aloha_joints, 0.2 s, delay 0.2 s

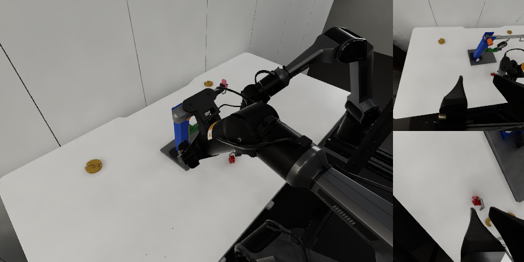R joints 54 119 -75 -5 44 -2, 252 24 64, 7 12 -99, 85 -53 0, 29. L joints -12 45 -41 1 49 -7, 222 257 291, 64 -9 -76, -9 -99 3, 68. Camera -30 517 686, 50 -52 -69, -72 -69 0
[-0.204, 0.794, -0.718, 0.011, 0.859, -0.117, 0.68, 0.943, 2.072, -1.312, -0.080, 0.773, -0.039, 0.29]

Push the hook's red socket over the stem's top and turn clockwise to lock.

[-0.204, 0.794, -0.718, 0.011, 0.859, -0.117, 0.68, 0.932, 2.114, -1.321, -0.077, 0.753, -0.041, 0.30]
